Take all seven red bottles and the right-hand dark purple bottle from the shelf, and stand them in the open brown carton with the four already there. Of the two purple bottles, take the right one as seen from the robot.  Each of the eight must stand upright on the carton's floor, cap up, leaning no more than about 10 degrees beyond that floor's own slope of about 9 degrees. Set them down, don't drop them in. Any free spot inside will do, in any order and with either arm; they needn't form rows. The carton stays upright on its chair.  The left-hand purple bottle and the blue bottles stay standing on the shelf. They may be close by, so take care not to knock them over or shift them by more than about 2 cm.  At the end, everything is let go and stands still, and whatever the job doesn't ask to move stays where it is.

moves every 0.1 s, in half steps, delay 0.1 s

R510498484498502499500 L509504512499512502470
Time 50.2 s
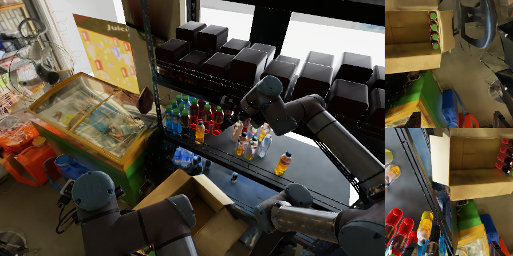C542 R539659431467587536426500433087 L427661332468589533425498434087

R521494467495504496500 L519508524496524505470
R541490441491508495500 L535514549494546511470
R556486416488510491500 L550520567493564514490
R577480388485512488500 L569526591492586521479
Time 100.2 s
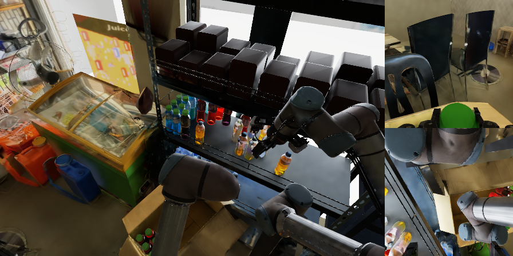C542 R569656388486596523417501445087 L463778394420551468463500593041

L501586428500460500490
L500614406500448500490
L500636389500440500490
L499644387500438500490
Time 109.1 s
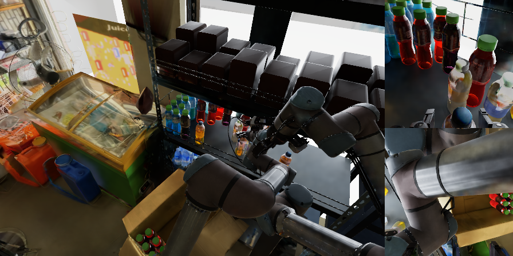C542 R569656388486596523417501445087 L576710477494561579600500508057

L552482626535526498500
L554484620534504493500
L555486610531490490500
L541490579522486491500
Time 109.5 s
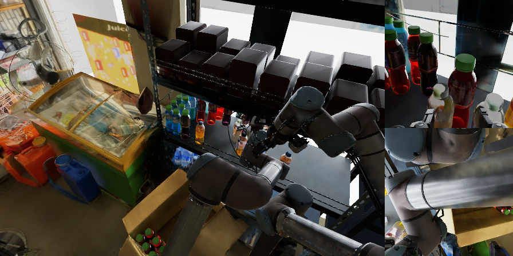C542 R569656388486596523417501445087 L582708491503550587600498497057

L528494551515490493500
L516496527508494495500
L508498514505496498500
L504500506
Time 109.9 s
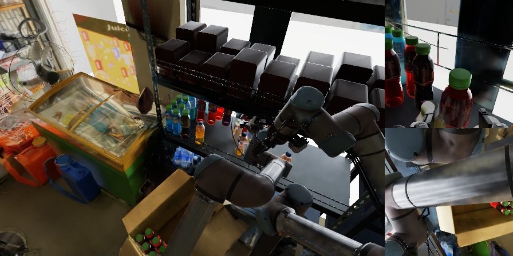C542 R569656388486596523417501445087 L585708497501544590600496501057

hold
hold
hold
hold
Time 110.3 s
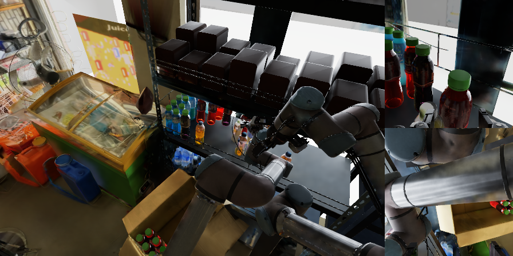C542 R569656388486596523417501445087 L585708498500544590600495502057

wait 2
L506500507500496504500
L516502514501492509500
L522498532503490510500
L528494546505490508500
L521494570504494506500
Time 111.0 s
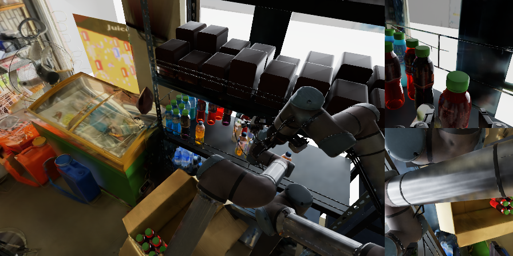C542 R569656388486596523417501445087 L587708500496543590600498505057

L513496588501496503500
L501502601497498503500
L490508609495500502500
L488510596494502504500
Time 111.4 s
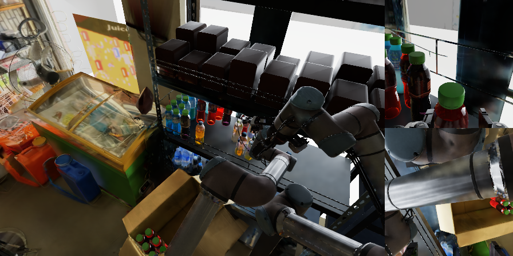C542 R569656388486596523417501445087 L589707511494542590600499507057

L488512579495504507500
L489510553497504508460
L492508533498504506460
L496506518499502504460
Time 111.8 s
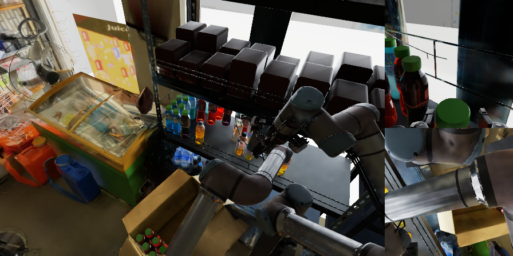C542 R569656388486596523417501445087 L588708519494544590600502506057

L497504509
L499502504499500502460
L499502502499500502460
L497502501499500502460
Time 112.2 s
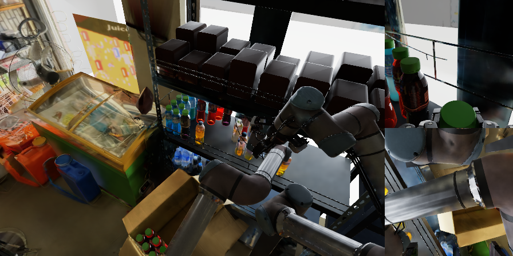C542 R569656388486596523417501445087 L588708520494544590600503505041

L497502501500500500460
hold
hold
hold
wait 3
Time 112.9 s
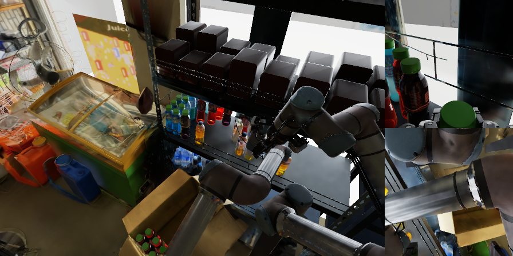C542 R569656388486596523417501445087 L587708521494544590600503505041

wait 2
L508492503497500501490
L514484507497502503490
L519472513497500503490
L522460516499498502490
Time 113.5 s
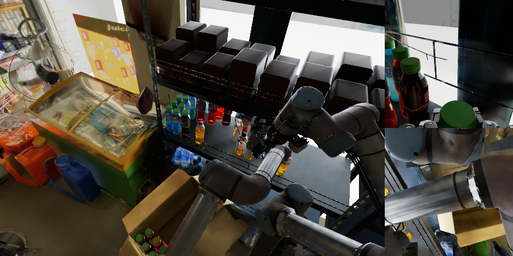C542 R569656388486596523417501445087 L588708521494545589600503505041

L518450526
L514442533505496498490
L490450539503496497490
L468458541503494497490
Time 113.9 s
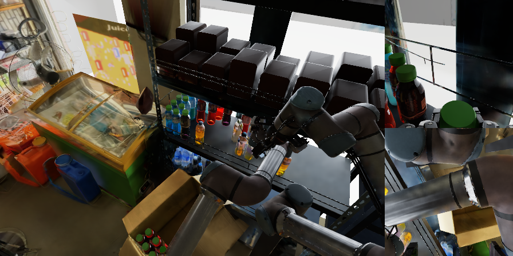C542 R569656388486596523417501445087 L590704524493544589600504506041

L423474542503486499490
L389488540503478499490
L372500530503476499490
L365506521504476500490
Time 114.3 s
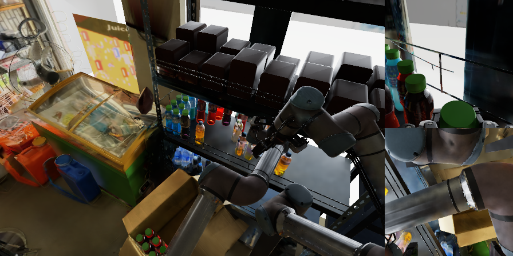C542 R569656388486596523417501445087 L580702529488544589599503512041

L377506510508484501490
L391498500513492500490
L398488492515504501490
L404488484516512502490
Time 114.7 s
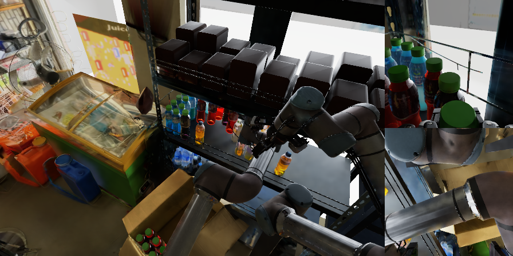C542 R569656388486596523417501445087 L566705531482542589598503518041

L394484470513526500490
L384480455509538499490
L376476431498546499490
L371472410490550498490
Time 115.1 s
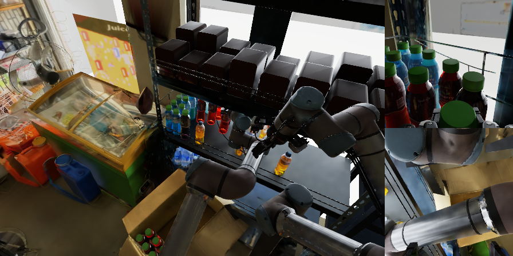C542 R569656388486596523417501445087 L553706527492539592600503507041

L380474386489540500490
L391476368491526501490
L413480353496514499490
L431484345501506498490
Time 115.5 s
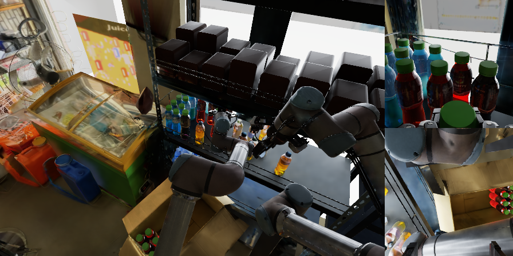C542 R569656388486596523417501445087 L539705514506543590600503491041

L449478354
L460472364501504498490
L473446394503508499490
L483424419503512499490
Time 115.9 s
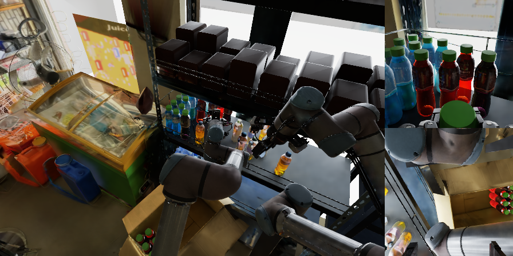C542 R569656388486596523417501445087 L532704497508544590599503490041

L485392443505516498490
L483366460505518498490
L471364462503514497490
L459368460501508498490
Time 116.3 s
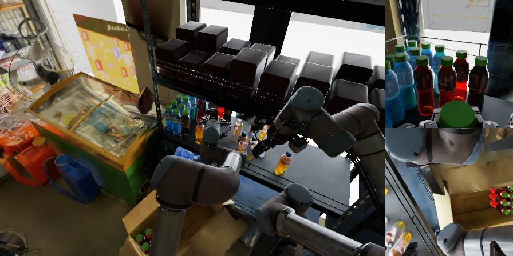C542 R569656388486596523417501445087 L530692490514543589599502484041

L431392445497496497490
L408414432494484498490
L389448421494474498490
L374474413496466499490
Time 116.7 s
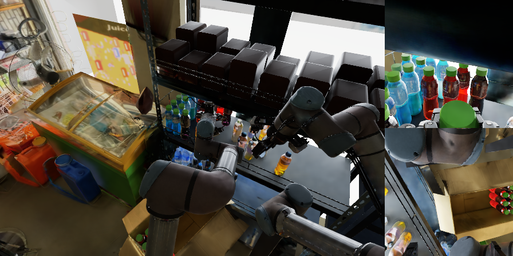C542 R569656388486596523417501445087 L522681484512544589599501486041

L369514409498456499490
L369548409500448500490
L369578405503438499490
L368600400503432499490
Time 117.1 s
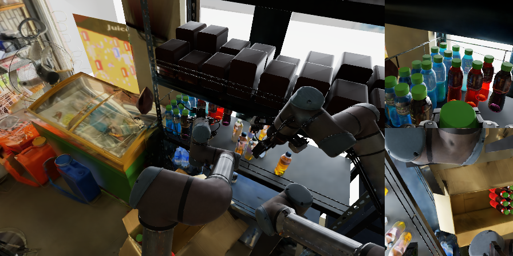C542 R569656388486596523417501445087 L506685474495546589600501505041

L372620395503426499490
L373634394504422500490
L378648391504420500490
L384660391502418501490
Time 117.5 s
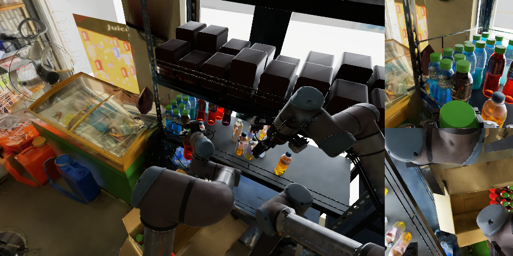C542 R569656388486596523417501445087 L490701461468546583594501535041

L391666390502418501490
L396670389502420501490
L402674389501422503490
L407676387503424503490
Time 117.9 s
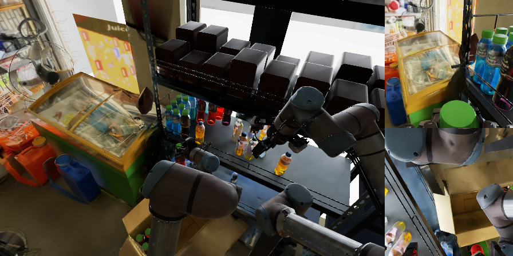C542 R569656388486596523417501445087 L477722448443546567576500565041

L415674388503428503490
L424672389503430503490
L433666392503434503490
L439664394504438501490
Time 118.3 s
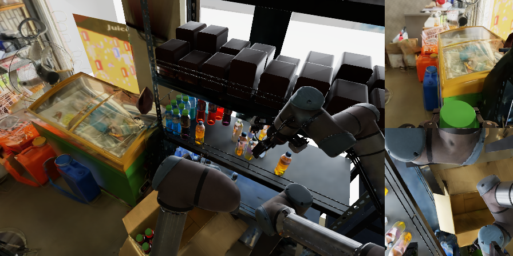C542 R569656388486596523417501445087 L467744435425546547553501585041

L449652402504442501490
L455644409502446501490
L463624422501452503490
L470606436501456503490
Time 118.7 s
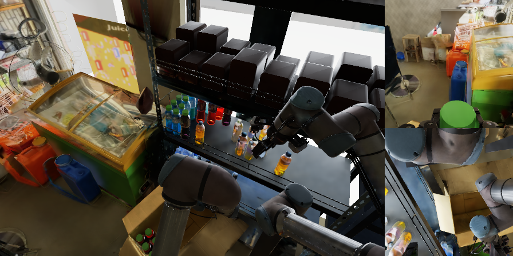C542 R569656388486596523417501445087 L461763423416546528532500595041

L480574456501470503490
L488546474502480501490
L494522487502490501490
L498508495
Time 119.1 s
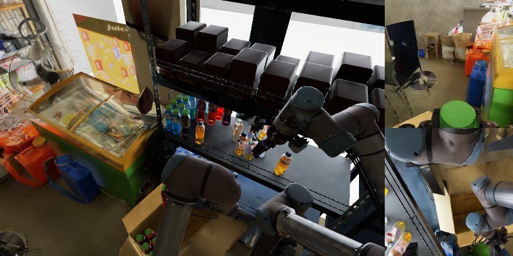C542 R569656388486596523417501445087 L458772417412545517520501598041

hold
hold
L501498503
L502498505
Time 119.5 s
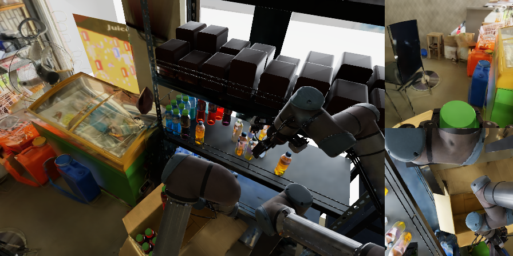C542 R569656388486596523417501445087 L458773417412545517519500598041

L501498503
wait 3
L497518490500492500490
L492536480500486500490
L484572462500472500490
L475602446498462499490
L466636430498448499490
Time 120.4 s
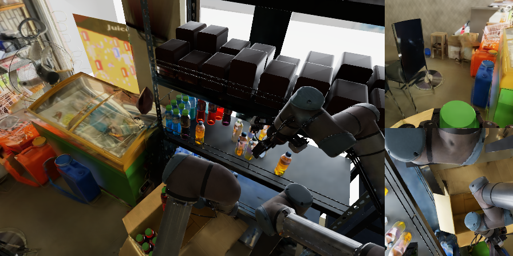C542 R569656388486596523417501445087 L457778415411545511512500599041

L459660419498440499490
L457678414501432498490
L456690411501428496490
L462696413503426491490
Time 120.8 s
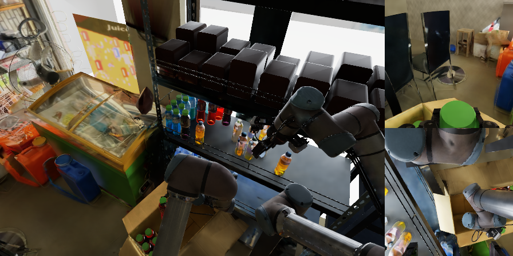C542 R569656388486596523417501445087 L452797406412546489487500599041

L465700415506424485490
L471696421505428481490
L478692428506434477490
L483676441506446477490
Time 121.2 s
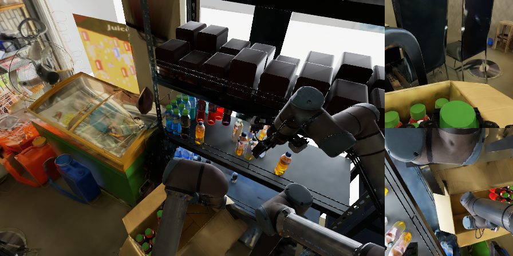C542 R569656388486596523417501445087 L448821396422552464458500591041

L488662451506458479490
L492636463504470482490
L495614473505480487490
L496588475503488491490
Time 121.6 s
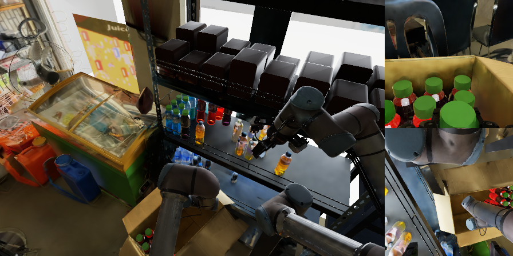C542 R569656388486596523417501445087 L447839391434559454444502583041

L496568475502492494490
L497546480501496496516
L497530484501496498516
L497516490500498500516
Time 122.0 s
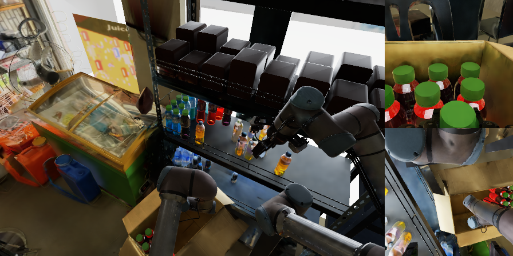C542 R569656388486596523417501445087 L447846389436561453442502581041

L498510493500498500516
L500506496500498500516
L500504496
L500502496
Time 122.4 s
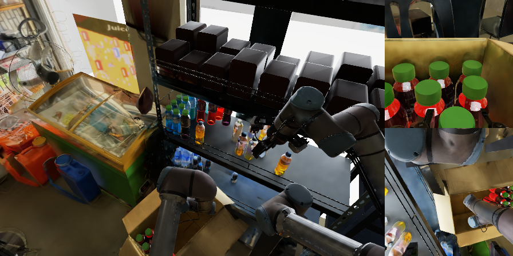C542 R569656388486596523417501445087 L446847388437561452441502581057

hold
hold
hold
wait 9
R486490516506500507471 L496480500503502499500
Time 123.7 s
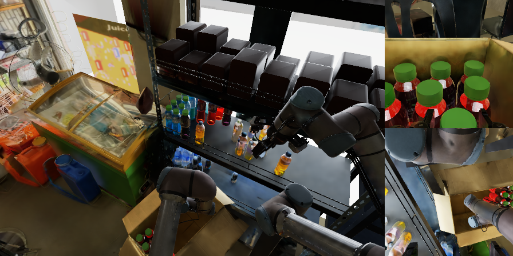C542 R569656388486596523417501445087 L446848388437561452441502580057

R471478532512500513471 L491460497505502498500
R445454557525498526471 L483422487508502496500
R422434578534496536490 L478390479511502493500
R397404594544492548483 L474354465512502490500
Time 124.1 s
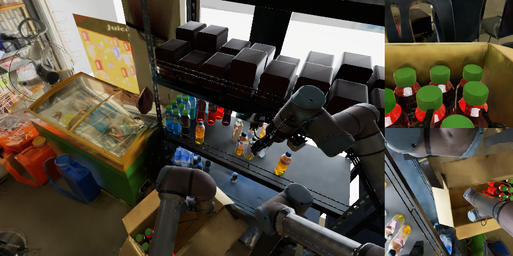C542 R564652393480594529417499445061 L445842387437563454441501581057

R378380606551490557500 L473328452514502486500
R365354606552488566500 L475312440516500485500
R359336599551486570500 L479304430517500483500
R372312581543488573500 L481300425521496484500
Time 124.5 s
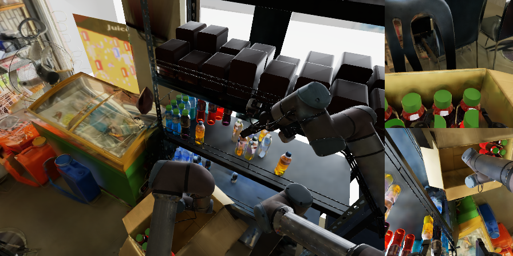C542 R549637405457578546420491441058 L442821382441569458442500581057

R387294563537490573500 L482298421523494485500
R416278537530496569500 L484298417526488486500
R441260515528500563500 L485298418530484488500
R462252493528504557500 L486298416536478490500
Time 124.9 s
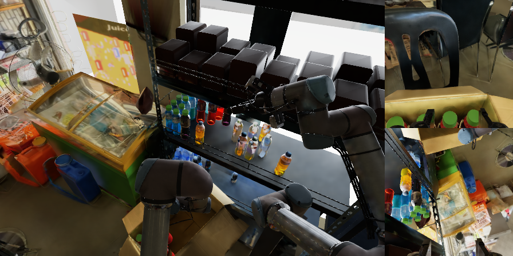C542 R536613412435554554427477436058 L440797373446576463439495579057

R477250475528508551500 L486298416540472491500
R484250458530510545500 L487298414543466492500
R487252444530510539500 L487300414545460493500
R485254437533510533500 L487300414549454495500
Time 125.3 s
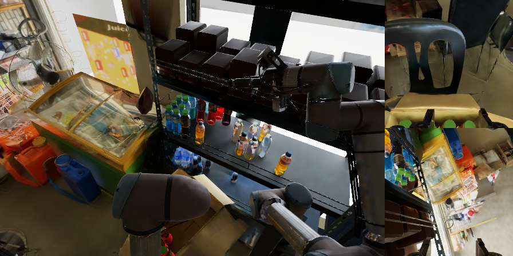C542 R534584409428533561431469435058 L438772363453583471430485570057

R482256432536510528500 L487300414551450493500
R478256439542512520500 L489300415553446494500
R474256448544514514500 L489300415554442492500
R475256469547516505500 L489298415557440491500
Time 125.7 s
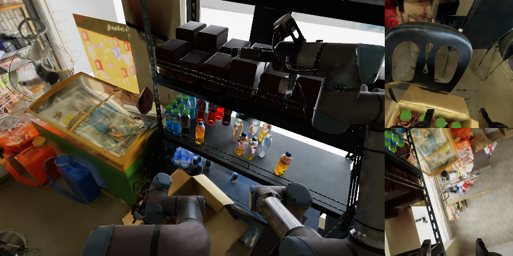C542 R532554402428515568431471434058 L437748354460590481417474550057

R476256491550520497500 L488298417557438491500
R481256512551524493500 L490298417557436489500
R483256528552526491500 L491296420558434487500
R488256538555530490500 L492296418559434485500
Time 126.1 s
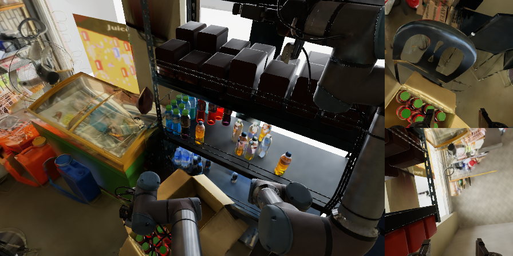C542 R529525401435500576425485435058 L435724344467594493407469520057

R489258543555532488500 L492294418559432485500
R489274536561534486500 L494294419559432483500
R485290529564532483500 L494292419560432482500
R468324501568526484500 L495294420560432482500
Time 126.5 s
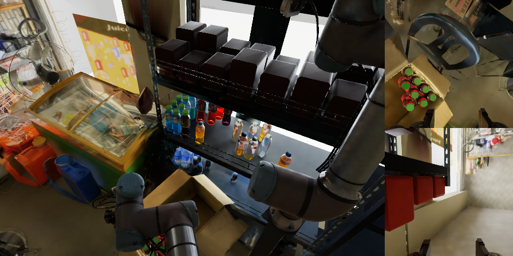C542 R528495406445484582417503445058 L434699335473596508404475486057

R448354472568518484500 L495296420559432479500
R415402428567504486500 L498310425554436480500
R387442390564492489500 L498322429550440480500
R365492363557478489500 L501350441542448484500
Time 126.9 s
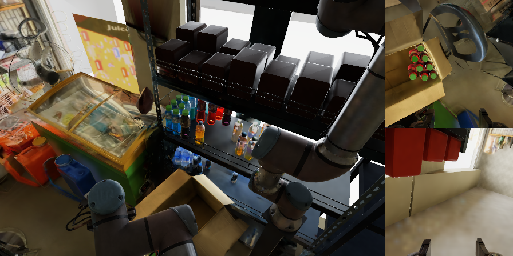C542 R521478401449464578414523454058 L433676326477594524411490456057

R350530345551470489500 L499374451535456485500
R346568339542462484500 L500412466525470490500
R346596339537458482500 L499444478515480493500
R353624348531456475500 L500468487510490497500
